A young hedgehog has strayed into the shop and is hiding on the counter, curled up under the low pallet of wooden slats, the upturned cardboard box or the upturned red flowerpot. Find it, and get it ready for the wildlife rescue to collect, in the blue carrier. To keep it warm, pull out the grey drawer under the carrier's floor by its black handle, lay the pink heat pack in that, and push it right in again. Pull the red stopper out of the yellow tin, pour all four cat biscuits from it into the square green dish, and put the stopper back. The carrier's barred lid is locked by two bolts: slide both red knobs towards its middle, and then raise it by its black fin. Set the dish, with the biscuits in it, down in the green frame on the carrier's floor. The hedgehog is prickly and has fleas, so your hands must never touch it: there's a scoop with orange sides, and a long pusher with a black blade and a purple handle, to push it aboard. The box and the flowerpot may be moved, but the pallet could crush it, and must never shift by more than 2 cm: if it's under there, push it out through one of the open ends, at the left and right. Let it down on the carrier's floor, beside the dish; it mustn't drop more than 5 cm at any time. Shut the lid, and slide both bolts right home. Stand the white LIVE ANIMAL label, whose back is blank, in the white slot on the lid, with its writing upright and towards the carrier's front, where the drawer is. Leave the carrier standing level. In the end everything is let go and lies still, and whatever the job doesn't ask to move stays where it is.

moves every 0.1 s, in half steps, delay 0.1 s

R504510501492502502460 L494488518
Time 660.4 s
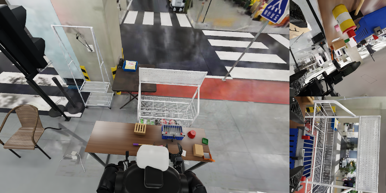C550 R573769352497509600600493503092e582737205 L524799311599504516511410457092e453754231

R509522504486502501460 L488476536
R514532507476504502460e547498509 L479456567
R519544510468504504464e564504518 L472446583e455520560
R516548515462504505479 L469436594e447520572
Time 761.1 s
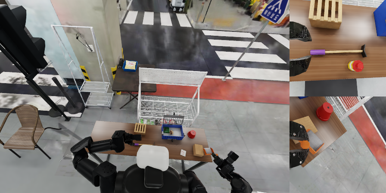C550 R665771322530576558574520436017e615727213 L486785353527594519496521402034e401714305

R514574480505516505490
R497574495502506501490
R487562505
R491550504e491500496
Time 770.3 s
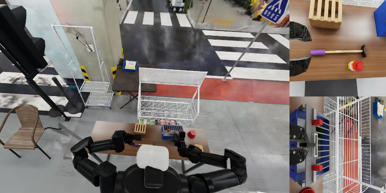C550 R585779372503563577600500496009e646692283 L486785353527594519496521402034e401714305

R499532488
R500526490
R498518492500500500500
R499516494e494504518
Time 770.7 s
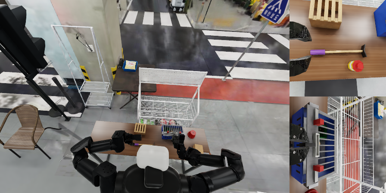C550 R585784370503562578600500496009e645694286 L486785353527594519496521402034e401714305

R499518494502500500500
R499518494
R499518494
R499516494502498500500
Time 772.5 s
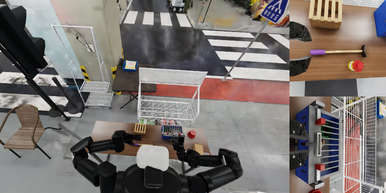C550 R586787367504563578600499496024e644695289 L486785353527594519496521402034e401714305

R441472527490500502500
R437480529492496502500
R444492534494498499500
R443504536492500500500
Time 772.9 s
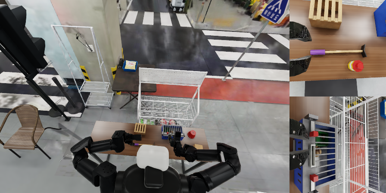C550 R575783371504569572600500495024e640691297 L486785353527594519496521402034e401714305

R461502528
R486516520
R495536515
R482528510
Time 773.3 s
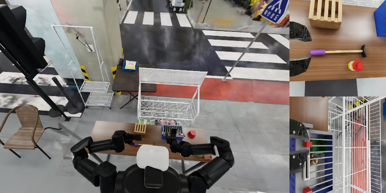C550 R570785376503571571600500496024e635691306 L486785353527594519496521402034e401714305

R474512504
R469500501
R471500501
R489486496
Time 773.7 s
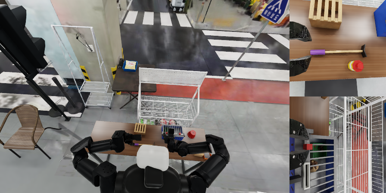C550 R565787377503571571600500495024e632693310 L486785353527594519496521402034e401714305

R506472490
R534468486
R558476484
R543488490
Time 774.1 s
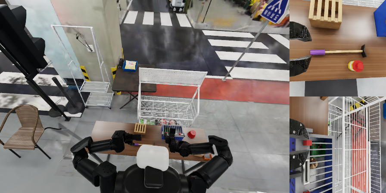C550 R569783375503571571600500496024e635691306 L486785353527594519496521402034e401714305

R544494494
R558498494
R573502495
R569500498
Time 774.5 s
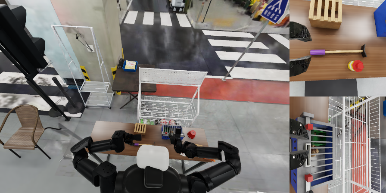C550 R582782374503571571600500496024e643689291 L486785353527594519496521402034e401714305

R574498499
R572498499
R568506502
R569512504
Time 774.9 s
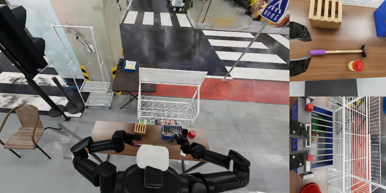C550 R595782373502571571600500496024e647690279 L486785353527594519496521402034e401714305

R550526511
R525534517
R518526508
R530514497
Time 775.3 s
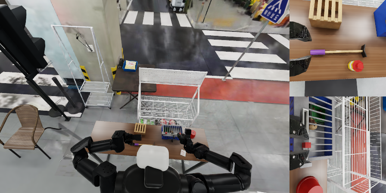C550 R602786376503570571600500496024e648691276 L486785353527594519496521402034e401714305

R534504496
R531500499
R512488497
R493476497
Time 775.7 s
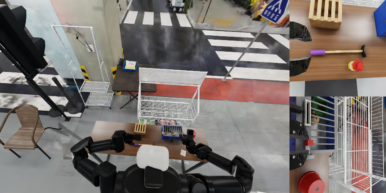C550 R607787375503571570600500496024e648692271 L486785353527594519496521402034e401714305

R492470492
R493468487
R499480494
R499488502
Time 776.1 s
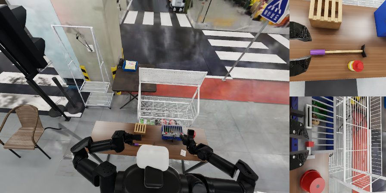C550 R606782373503571570600500495024e649694266 L486785353527594519496521402034e401714305

hold
hold
hold
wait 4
R499500494495494497540
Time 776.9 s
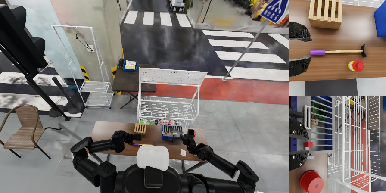C550 R606782373503571571600500496024e649694265 L486785353527594519496521402034e401714305

R499502488490488494540
R500502482487480491540
R502502475483474490525
R503502468478466487514
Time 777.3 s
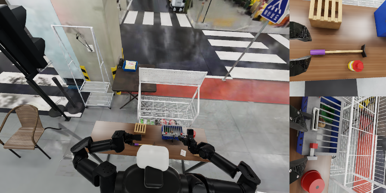C550 R605783369499576565600495507066e649694264 L486785353527594519496521402034e401714305

R504500466478462485506
R506502466477462483500
R504506464475462483500
R502512465475462483500
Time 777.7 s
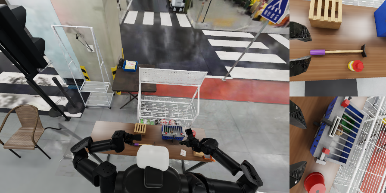C550 R605784360492587549593488536076e649692266 L486785353527594519496521402034e401714305

R504516464475462481500
R503522460473462482500
R501526461475462483500
R502534458473462484500
